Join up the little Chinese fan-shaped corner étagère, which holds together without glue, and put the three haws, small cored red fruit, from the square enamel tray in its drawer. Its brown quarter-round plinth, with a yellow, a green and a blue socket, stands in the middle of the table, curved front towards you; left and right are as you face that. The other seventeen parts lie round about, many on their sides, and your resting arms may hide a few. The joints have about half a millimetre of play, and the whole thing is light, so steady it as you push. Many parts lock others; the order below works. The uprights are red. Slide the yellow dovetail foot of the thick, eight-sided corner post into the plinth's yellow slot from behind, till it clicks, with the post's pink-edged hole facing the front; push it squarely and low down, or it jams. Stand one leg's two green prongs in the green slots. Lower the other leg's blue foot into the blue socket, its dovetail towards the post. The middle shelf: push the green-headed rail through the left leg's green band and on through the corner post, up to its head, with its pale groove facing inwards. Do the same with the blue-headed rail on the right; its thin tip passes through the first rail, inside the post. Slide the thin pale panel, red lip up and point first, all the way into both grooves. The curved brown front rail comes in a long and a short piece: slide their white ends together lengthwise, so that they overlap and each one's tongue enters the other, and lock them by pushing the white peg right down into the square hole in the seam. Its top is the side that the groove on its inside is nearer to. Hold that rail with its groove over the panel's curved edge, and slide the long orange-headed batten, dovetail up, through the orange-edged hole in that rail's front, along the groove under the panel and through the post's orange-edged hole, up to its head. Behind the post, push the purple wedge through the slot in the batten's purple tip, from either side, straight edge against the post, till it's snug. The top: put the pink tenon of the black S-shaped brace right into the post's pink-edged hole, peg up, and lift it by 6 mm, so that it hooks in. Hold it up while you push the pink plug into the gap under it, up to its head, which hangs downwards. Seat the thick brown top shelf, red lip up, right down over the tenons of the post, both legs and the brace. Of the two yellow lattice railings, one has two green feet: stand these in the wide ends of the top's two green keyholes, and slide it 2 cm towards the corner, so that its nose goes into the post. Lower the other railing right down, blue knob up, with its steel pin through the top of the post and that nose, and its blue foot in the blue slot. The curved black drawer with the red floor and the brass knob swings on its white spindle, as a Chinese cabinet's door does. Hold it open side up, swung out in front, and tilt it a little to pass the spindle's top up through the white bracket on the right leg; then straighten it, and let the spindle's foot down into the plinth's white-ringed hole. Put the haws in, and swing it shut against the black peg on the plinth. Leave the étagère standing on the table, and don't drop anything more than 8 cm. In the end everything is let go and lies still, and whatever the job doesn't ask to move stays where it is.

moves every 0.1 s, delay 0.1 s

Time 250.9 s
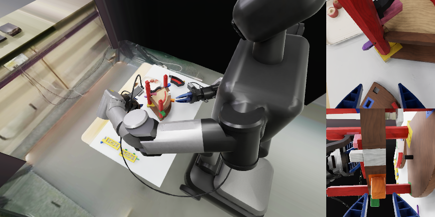C559 R523703385402500479500600499030e625646408 L467692372533579552569517429043e485610292

R501498499 L512502474498515512500
R501498499 L516503475498515512500
R501498499 L518503475499515512500
L521504475498515511500
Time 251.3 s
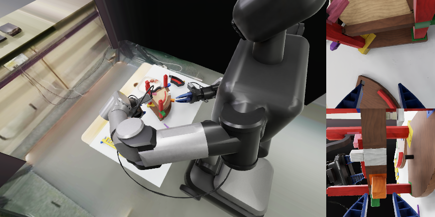C559 R523703385402500479500600499030e625646408 L473694361529586542548525416043e482604281

L522505475498515511500
L523506477498515511500
L524507477498515512500
L526507479498516512500
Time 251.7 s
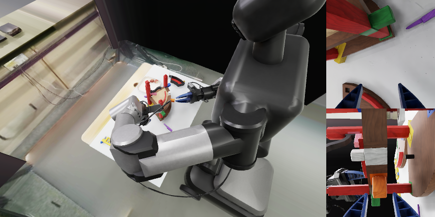C559 R523703385402499479500600499030e625646408 L482697351523591534525528407043e482598274

L526508480498516511500
L526508482498515511500
L526509483498515511500
L526510486498516511500
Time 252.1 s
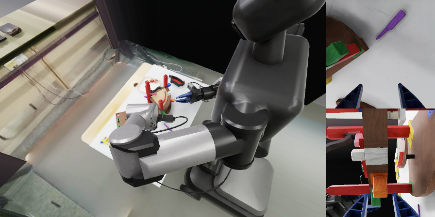C559 R523703385402499479499600499030e625646408 L493701343513596526499527404043e482594272

L526511487498516511500e502515497
L527511491498516511500e503523497
L527512493498514510500
L525512497499515510500
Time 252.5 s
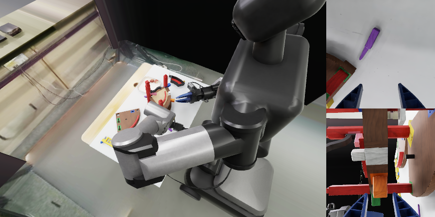C559 R523703385402499479499600499030e625646408 L502706337502598521474521406043e483599272

L523513497498516511500
L521514499497515511500
L518513503498514510500e508531512
L511508502499509505500e507525502
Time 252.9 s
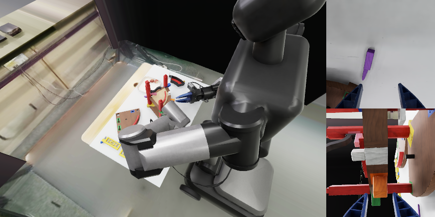C559 R523703385402499479499600499030e625646408 L510711337490598519451512414043e484608278

L509507504499506504500
L504507507499508506500
L507507507499508505500
L503506504499506505500e506515504
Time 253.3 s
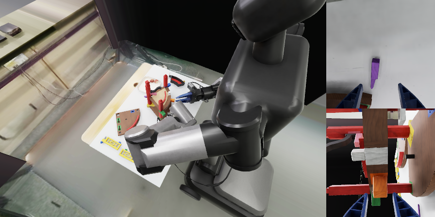C559 R523703385402499479499600499030e625646408 L513714339485597519440506420043e486616281

L502504503499504503500e506513498
L502503503500502502500
L500503505500503503500
L501504505499504503500
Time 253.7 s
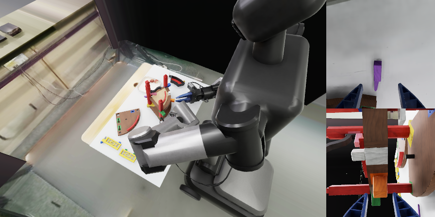C559 R523703385402499479499600499030e625646408 L514715340481596519436503423043e488620283

L500504505499505503500
L500503504500503502500
L499501503e503505498
Le502504497
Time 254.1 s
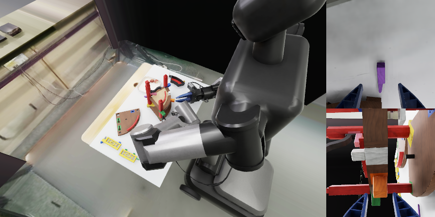C559 R523703385402499479499600499030e625646408 L515717341479596519432500427043e489622285

hold
L498499500
L498499500
L498500501
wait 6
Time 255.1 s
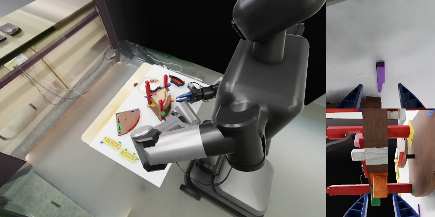C559 R523703385402499479499600499030e625646408 L514717342479596519432500426043e489623284

hold
L499507501500501500493
L498513502500501500493
L498514501
L499512501
L499507500e504508495
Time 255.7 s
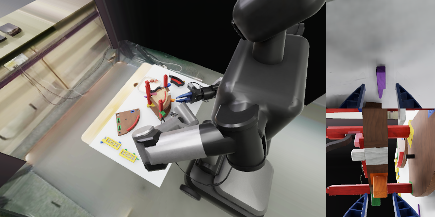C559 R523703385402499479499600499030e625646408 L513721343479596520432500427037e490624285

L500505499e505508494
L499506499
L497507500
L499506501
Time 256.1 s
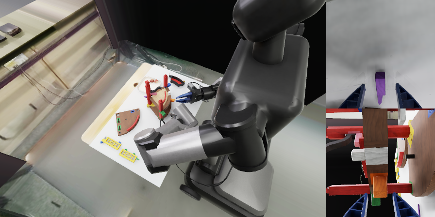C559 R523703385402499479499600499030e625646408 L513724343479596520432500427037e492627284

L500506500
L500506500
L500504499500500500464
L500501499500500500464e503504496
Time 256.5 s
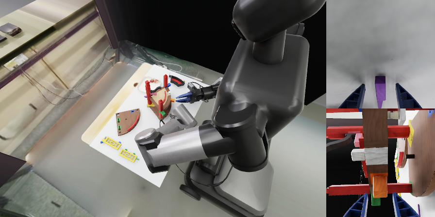C559 R523703385402499479499600499030e625646408 L512726344479596520432500427030e492628284

L501501499499500500478
L500500499499500500490
L500500499500500500490
L500500499500500500490
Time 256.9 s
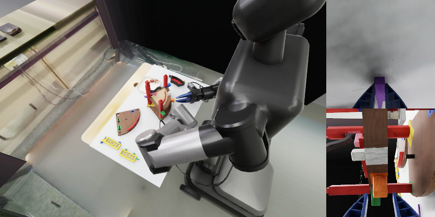C559 R523703385402499479499600499030e625646408 L513726344479596520431500427011e493629283

hold
hold
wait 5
R504500511502497497471 L500490499
R509499521504494494471 L500479499
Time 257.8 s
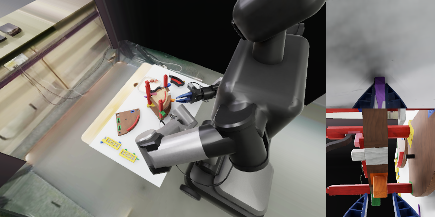C559 R524703385403500478500600500023e625645409 L513725343479596519431500427011e492628283

R507496532506492492484 L496478503501504500490
R504494533506490492500 L494482503501507500490
R501493532506491494500 L494486502500507501490
R497492531506492493500 L487484503500510501490
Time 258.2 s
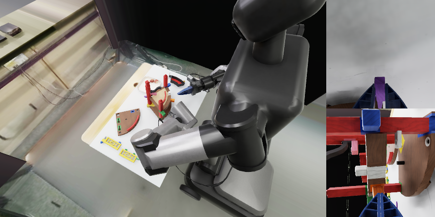C559 R527702397406512467510599507000e626635423 L512718343480596521427500432011e489622281

R493490531506491492500 L479480504500513500490
R491488532506491493500 L473479504501512501490
R488489529506492494500 L471481506501511501490
R485489528506492493500 L468483505500511501490
